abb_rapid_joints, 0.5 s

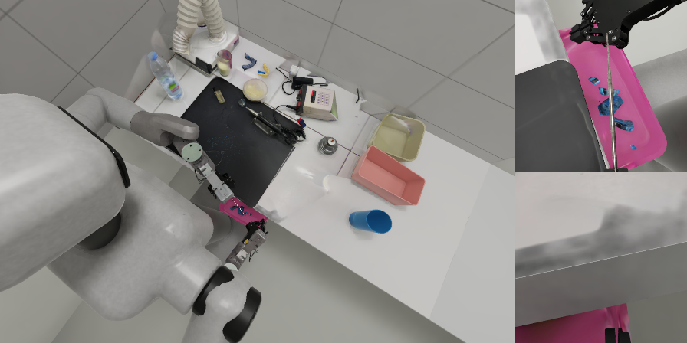R joints -64 9 -13 -104 12 -21 -13, 148 -216 -76, 85 -5 -53, -14 -98 -13, 2. L joints -44 37 81 -126 -12 58 -45, 167 -38 37, -15 -48 -87, -96 30 0, 3. Camera 136 -208 835, 19 14 -97, 55 -84 -1
T_ROB_R: MoveAbsJ [-63.5,9.2,-13.0,-104.3,12.3,-21.5,-12.8], vmax, fine, tool0;
T_ROB_R: g_MoveTo 2.4;
T_ROB_L: MoveAbsJ [-43.6,37.4,80.5,-126.3,-11.8,57.7,-44.8], vmax, fine, tool0;
T_ROB_L: g_MoveTo 3.0;

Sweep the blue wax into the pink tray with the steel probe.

T_ROB_R: MoveAbsJ [-64.7,12.9,-9.3,-103.8,17.7,-23.1,-9.5], vmax, fine, tool0;
T_ROB_R: g_MoveTo 0.0;
T_ROB_L: MoveAbsJ [-39.9,39.7,74.9,-125.8,-14.5,60.2,-40.8], vmax, fine, tool0;
T_ROB_L: g_MoveTo 0.0;
